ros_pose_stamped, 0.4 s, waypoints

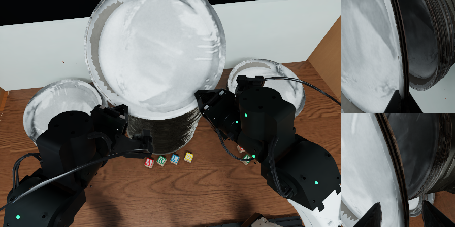R 302 -80 492, 82 40 -42, -22 -46 -86, 38. L 296 105 492, 84 -34 -42, -28 39 -88, 4. Camera 54 11 912, 46 -3 -89, -10 -99 -2
right_pose: {position: {x: 0.3018, y: -0.0799, z: 0.4918}, orientation: {x: -0.776, y: 0.325, z: -0.357, w: 0.406}}
right_gripper: {position: 0.0376}
left_pose: {position: {x: 0.2963, y: 0.1046, z: 0.4917}, orientation: {x: -0.380, y: 0.752, z: -0.403, w: 0.357}}
left_gripper: {position: 0.0043}

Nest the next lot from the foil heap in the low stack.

right_pose: {position: {x: 0.3029, y: -0.0793, z: 0.4901}, orientation: {x: -0.778, y: 0.324, z: -0.353, w: 0.406}}
right_gripper: {position: 0.0345}
left_gripper: {position: 0.0002}
